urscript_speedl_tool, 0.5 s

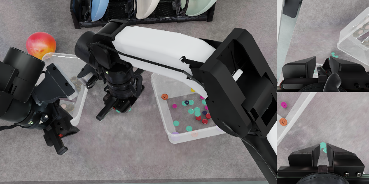R -50 686 401, 5 100 4, -60 6 -80, 13. L -157 604 315, 41 88 22, -48 0 88, 28. Camera 717, -3 84 54, 100 3 0

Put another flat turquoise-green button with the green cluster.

speedl(in_tool([0.001, -0.001, 0.002, 0.00, -0.01, 0.01]), a=5) # right
rq_move(177) # right
speedl(in_tool([0.000, 0.000, 0.000, 0.00, 0.00, 0.00]), a=5) # left
rq_move(176) # left
